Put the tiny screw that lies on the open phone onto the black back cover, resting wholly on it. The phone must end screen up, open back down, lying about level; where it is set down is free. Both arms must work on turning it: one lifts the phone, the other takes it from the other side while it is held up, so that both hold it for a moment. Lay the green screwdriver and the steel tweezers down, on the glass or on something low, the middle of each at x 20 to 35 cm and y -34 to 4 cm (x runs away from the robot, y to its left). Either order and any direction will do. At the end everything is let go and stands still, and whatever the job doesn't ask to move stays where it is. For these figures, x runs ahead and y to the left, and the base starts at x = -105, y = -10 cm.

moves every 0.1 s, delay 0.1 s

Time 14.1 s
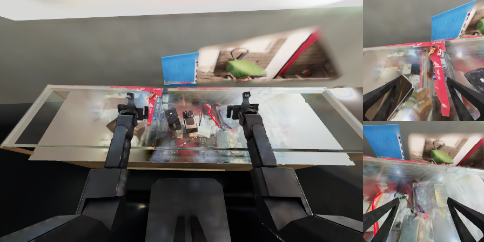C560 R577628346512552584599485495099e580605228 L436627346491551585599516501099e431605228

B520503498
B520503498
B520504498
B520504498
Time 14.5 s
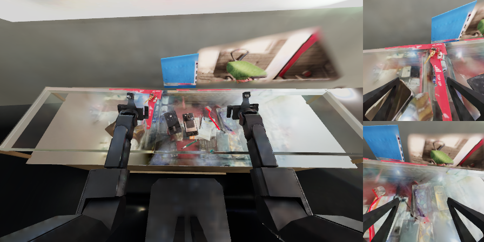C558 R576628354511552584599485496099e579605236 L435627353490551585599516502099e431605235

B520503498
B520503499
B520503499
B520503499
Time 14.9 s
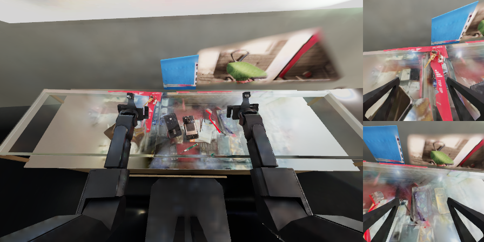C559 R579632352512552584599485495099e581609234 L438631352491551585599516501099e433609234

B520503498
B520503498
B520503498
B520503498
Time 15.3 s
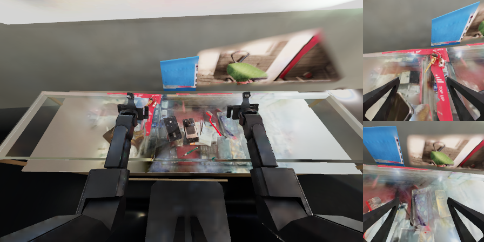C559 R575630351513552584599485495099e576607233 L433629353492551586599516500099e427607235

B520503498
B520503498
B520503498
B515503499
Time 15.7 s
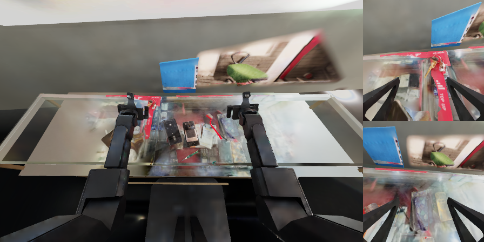C559 R577629350512552584599485495099e579606231 L435628351491551585599516501099e430606232

B510502499
B506502500
hold
hold
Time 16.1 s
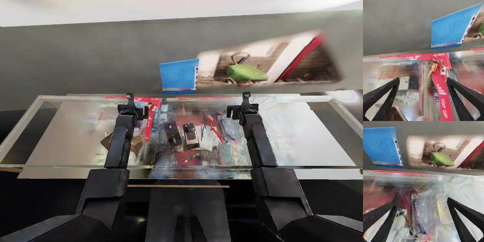C559 R576631354511552585599485497099e580608236 L435630352490551585599516502099e432608234

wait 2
R492502495496500501500
R484504490492501502500
R473501487491501503487
R462503484488501504487
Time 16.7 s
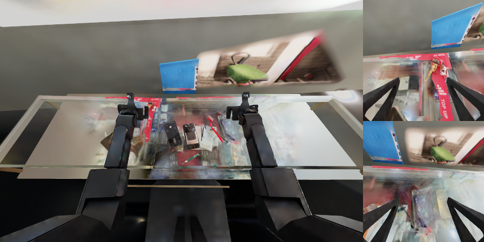C559 R575633351512560579599485496096e579608236 L435630352490551585599516502099e432608234

R470502488492500503493
R472501489493500503490
R472504483488502503490
R471503487491501504495
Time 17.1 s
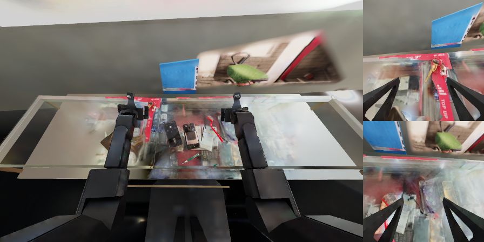C559 R565636345511573568599488496078e572610236 L435630352490551585599516502099e432608234

R467502488492500504491
R470504483488501503490
R472501488491501503494
R469500490491501504490e491500507
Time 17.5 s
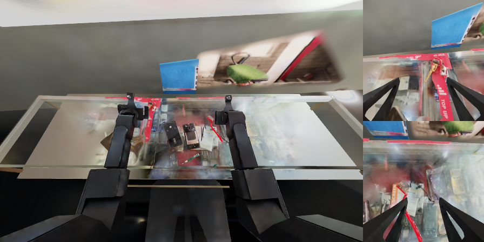C559 R554638339509583555600492495065e565611236 L435630352490551585599516502099e432608234

R469502486488501504490e493499509
R473500492492499502495
R474500493492501503491
R468502488489501504491
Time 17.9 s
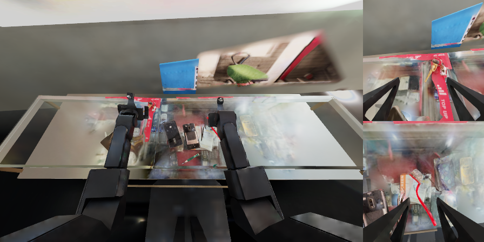C559 R544640332507591541600495494052e561611238 L435630352490551585599516502099e432608234

R470503491491500503495e491499511
R475504493492500503491e497498512
R481504494492499501491
R485505494493501501495
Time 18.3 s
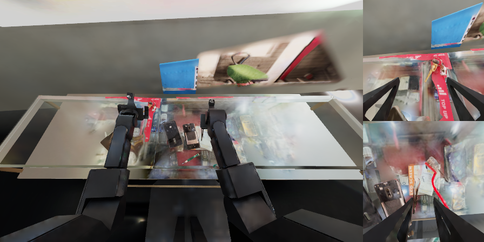C559 R533641327503596528600499493038e556611241 L435630352490551585599516502099e432608234

R485505494494501502500
R485502496496500502500e501498509
R491504499e508498510
R497506502499498499500
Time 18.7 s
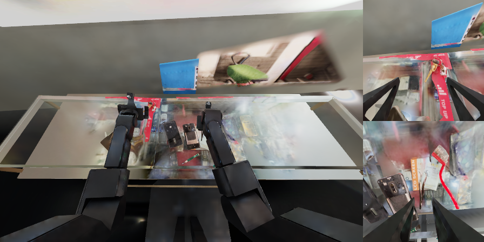C559 R528643325501598521600501491036e555610242 L435630352490551585599516502099e432608234

R502509500
R501509501
R500508501498500500500e509498507
R500508500e511498508
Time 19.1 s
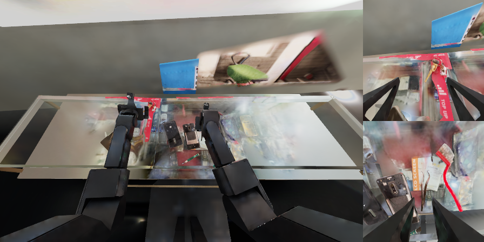C559 R527646324501598519600501492036e556610244 L435630352490551585599516502099e432608234

R503504502
R502502501
hold
hold
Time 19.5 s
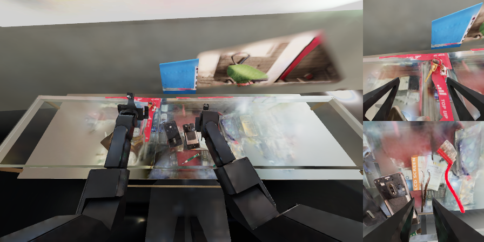C559 R527647324501598518600500492036e558610245 L435630352490551585599516502099e432608234

R501501501
R501501501
R502500501
hold
hold
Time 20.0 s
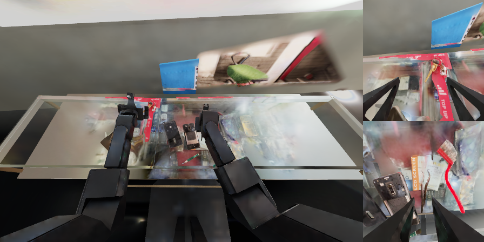C559 R527647324501598518600500492036e558610245 L435630352490551585599516502099e432608234

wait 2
R499502499
R499505497
R498506495
R498509494
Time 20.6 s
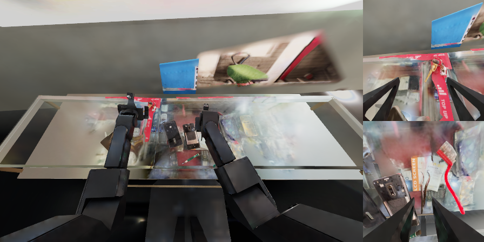C559 R527647325501598519600500492036e559610246 L435630352490551585599516502099e432608234

R499510495e509499502
R499510494e511499503
R503509497
R500508499
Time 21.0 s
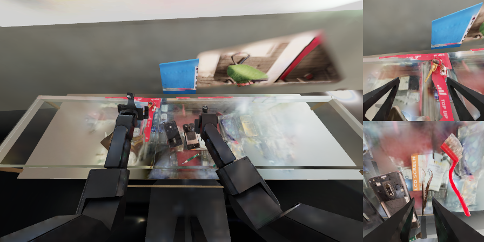C559 R527650323501598518600500493036e561610246 L435630352490551585599516502099e432608234

R499506499
R499505499
R499504499e507498505
R498505499e508498506
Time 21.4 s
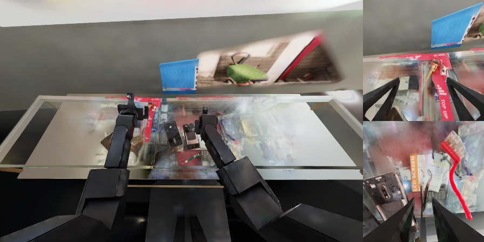C559 R527653323501598518600501492036e562609246 L435630352490551585599516502099e432608234

R502504501
R500504500
R500504499
R499505499
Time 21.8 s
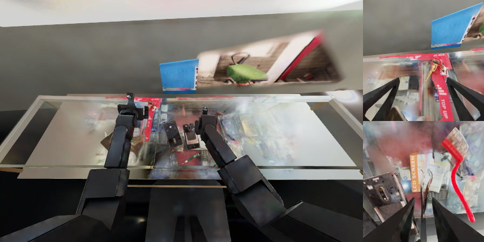C559 R527654324501598518600500492036e564609248 L435630352490551585599516502099e432608234

R499506499e506498505
R500500500
R500500500500500500500
hold
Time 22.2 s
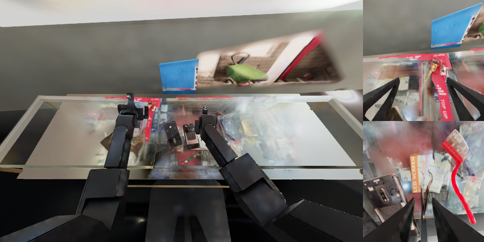C559 R527654324501598519600501492036e565608249 L435630352490551585599516502099e432608234

hold
R497501498
R497502498
R499502498500500501464
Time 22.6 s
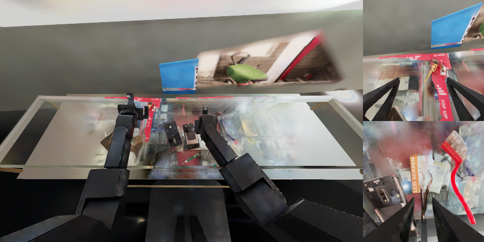C559 R527654325501598519600501492036e565608249 L435630352490551585599516502099e432608234

R500502499500500500464
R500501499500500500480
R500501499500500500486
R500501499500500500486
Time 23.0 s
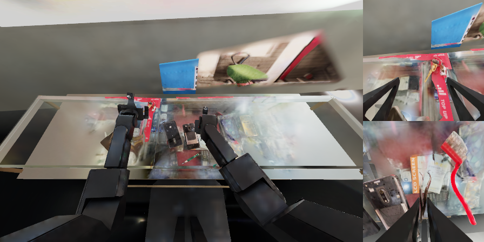C559 R527654325500598520600502491015e565608249 L435630352490551585599516502099e432608234

R500501499500500500486
R499501498
R499501498
R499501498
R499501498
R499501498
R499501498
R499501498
R499501498
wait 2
R500487500
R500473500499499500490
R509469515502496500490 L506501495498502501500
R517469532505494500490 L512502490497504501500
R526473537504495498490 L516502487497506501500
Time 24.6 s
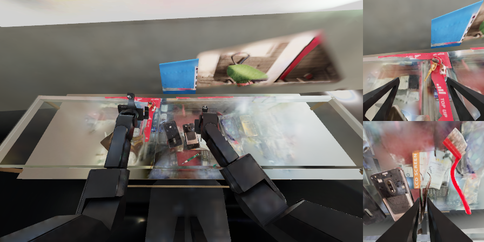C559 R526649323498599515600503495015e567608250 L436630352491553585599516501099e432608233

R528479541504495498490e528484534 L520506480495507502490
R527488540503494499490e527482533 L522506477494508503490
R535494540502494496490 L524505476494509503495
R526496527501497497490 L516502483496507502500
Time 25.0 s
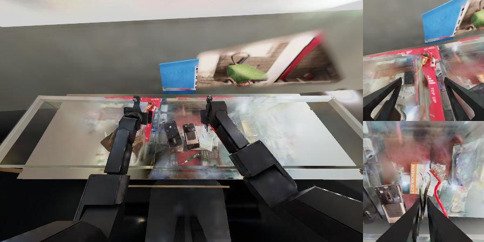C559 R534644335496598517600503505015e575603260 L444632346498559581598517490089e431608230

R523495528501497498490 L516502483496507502492
R524494533501495499490 L520504479495508503492
R535492542502496497490 L526506474494510503500
R530490533502498497490e522478526 L518505480495507502500
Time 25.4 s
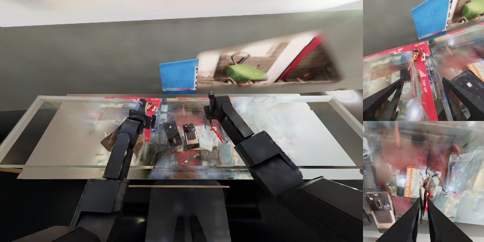C559 R540645344496599516599502513015e579599267 L452633339504564577596518479081e430608227

R527496528501498498490e520478524 L516503482496506502493
R528501531501494497490 L521503479495508502493
R533501536501495497490 L528506472493511502500
R526496528501498497490 L517505480495507502500
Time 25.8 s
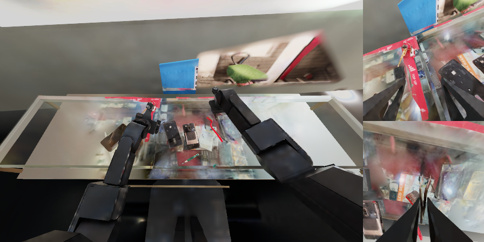C559 R548646354495599516598502521015e585592275 L460635332510570571593519468074e430608224

R519505515 L517502482496507502492
R509516509501499499490 L523504477494509502492
R507520506 L527505473494510502500
R506512505 L528506471493510502493
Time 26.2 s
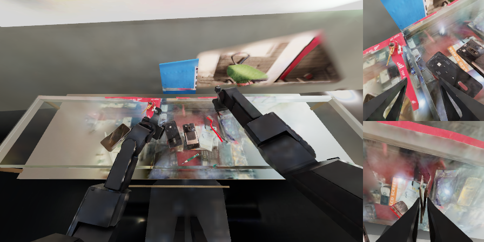C559 R554651359497598517598500522015e586589279 L467636325515576564588519457066e430608223

R500502506 L529506471492510502493
R499501506 L529504474493510501500
R500499506 L530504473493510500492
R500499504 L533505472493510501492
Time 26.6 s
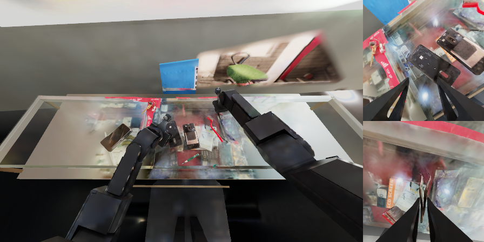C559 R554654360497598518598499522015e585589280 L477638316519583553581517444057e430608222

R501499503 L532504473493510500500
R501499503500499500516 L533504472493510500493
R501499503500499500516 L531504472493510501493
R501499502500500499514 L531505472493510501500
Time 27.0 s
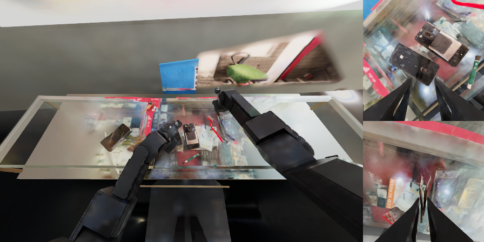C559 R554654360496598518597500522021e585588280 L488640307523588541572513432046e433609222

R499498501 L531504472493510501492
R499498501 L532504471492510501492
R499498501 L532504472493510500500
R499491501 L529505474493509500493
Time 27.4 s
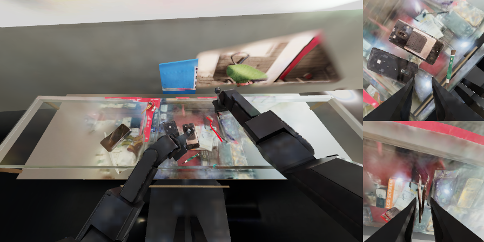C559 R555654360497598517597499523028e585588281 L498642297525592530562508422036e437610223

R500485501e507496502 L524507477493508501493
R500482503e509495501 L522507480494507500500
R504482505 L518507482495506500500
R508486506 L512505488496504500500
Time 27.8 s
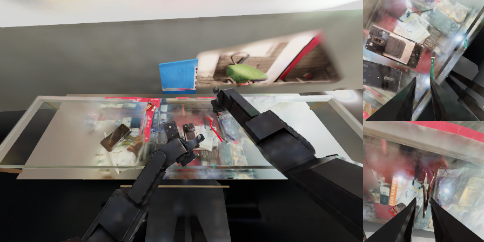C559 R552652359496599515597500524029e585588281 L507643290527594521554503416029e441610223

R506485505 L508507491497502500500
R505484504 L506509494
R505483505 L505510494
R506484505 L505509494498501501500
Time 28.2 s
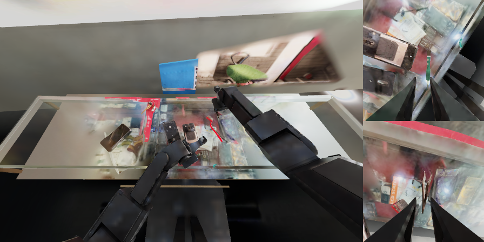C559 R552648359497599515597500524029e587587281 L508645289527594518552501415029e441611223

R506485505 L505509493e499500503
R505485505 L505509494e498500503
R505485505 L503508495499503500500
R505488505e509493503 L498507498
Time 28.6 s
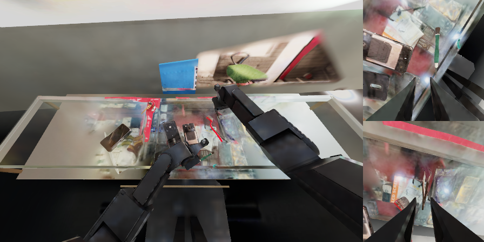C559 R552646358497599515597499524029e587587281 L511647287528595516551500414029e442611224

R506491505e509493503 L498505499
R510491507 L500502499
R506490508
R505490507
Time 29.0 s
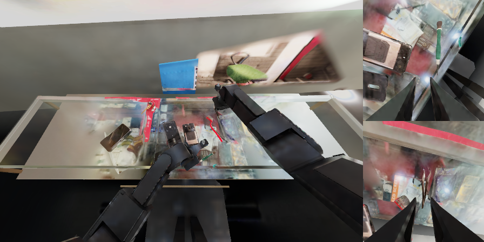C559 R553645358496599515597500523029e589586281 L510648287528595516551500414029e441610224

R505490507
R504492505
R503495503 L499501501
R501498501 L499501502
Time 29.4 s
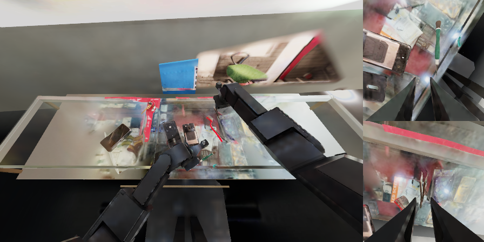C559 R554643360497599517597499523029e589585281 L510648286528595515550499414029e441610224

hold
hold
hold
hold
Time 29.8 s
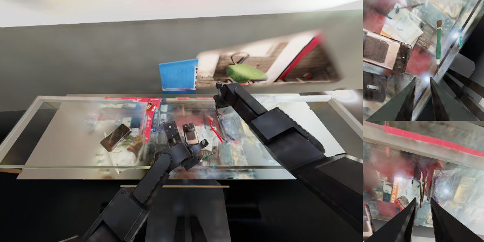C559 R554643360497599517597499523029e590585281 L510648287527595515550500414029e442611224

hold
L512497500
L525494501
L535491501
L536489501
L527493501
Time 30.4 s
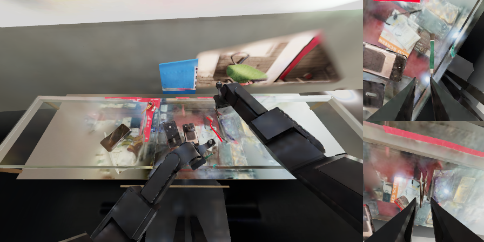C559 R554643360497599517597499523029e590585281 L519647287528595515550499413029e447611226

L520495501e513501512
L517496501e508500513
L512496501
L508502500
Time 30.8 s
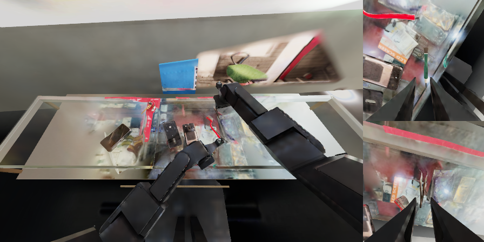C559 R554643360497599517597499523029e590585281 L525645287527595516550500413029e452612230

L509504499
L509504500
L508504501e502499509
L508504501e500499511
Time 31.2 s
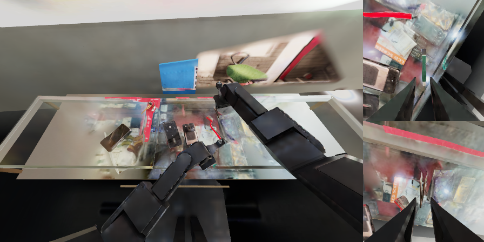C559 R554643360497599517597499523029e590585281 L527647287527595515550499414029e452612231

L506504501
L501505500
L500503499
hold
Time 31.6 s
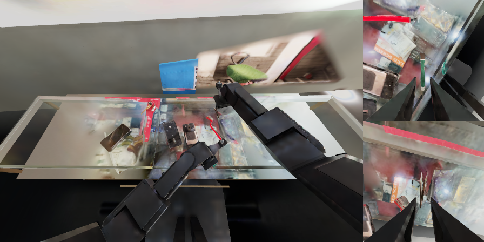C559 R554643360497599517597499523029e590585281 L529648287528595515550499413029e452611233

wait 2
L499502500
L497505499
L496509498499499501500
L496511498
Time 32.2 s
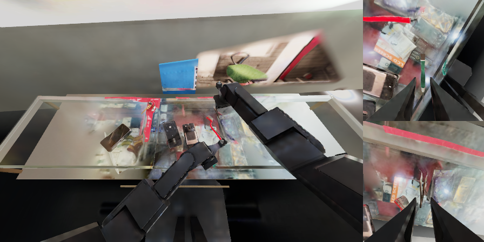C559 R554643360497599517597499523029e590585281 L529649287528595516550499413029e452611233

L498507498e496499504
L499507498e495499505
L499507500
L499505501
